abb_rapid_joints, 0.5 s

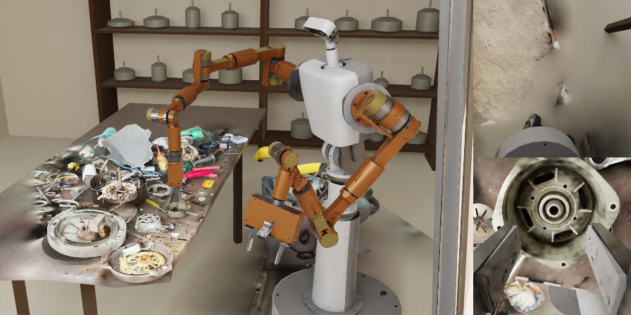R joints 11 98 1 -30 95 83 68, 569 18 75, 0 0 -100, -29 -96 0, 33. L joints 40 101 -104 -117 15 136 -36, 429 457 61, 26 1 -97, 62 -77 16, 84. Camera 954 1676 832, -32 -88 -34, -94 34 0
T_ROB_R: MoveAbsJ [11.4,97.7,1.2,-29.5,95.1,82.8,68.4], vmax, fine, tool0;
T_ROB_R: g_MoveTo 33.2;
T_ROB_L: MoveAbsJ [39.8,101.2,-104.4,-117.0,14.9,135.8,-36.3], vmax, fine, tool0;
T_ROB_L: g_MoveTo 83.6;

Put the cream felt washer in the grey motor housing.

T_ROB_R: MoveAbsJ [11.7,96.1,1.2,-32.9,95.2,82.7,68.4], vmax, fine, tool0;
T_ROB_R: g_MoveTo 33.0;
